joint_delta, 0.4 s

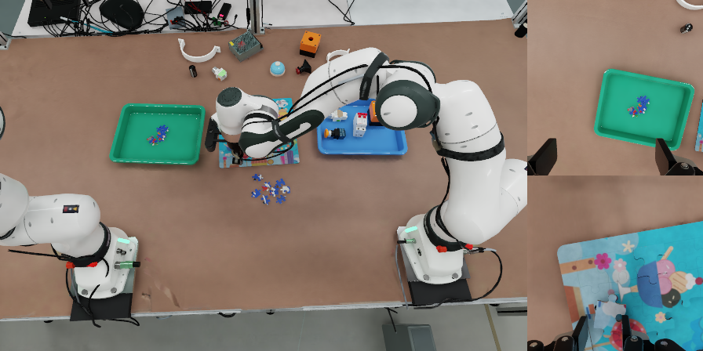R joints 35 52 32 -89 -33 132 -2, 321 87 19, 0 0 -100, 99 -13 0, 35. L joints 3 -3 -9 -91 2 87 -12, 530 491 506, 0 4 -100, 10 -99 -4, 90. Camera -233 9 1076, 41 0 -91, -4 -100 -1

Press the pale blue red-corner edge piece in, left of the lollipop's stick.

R493491510498498485461501
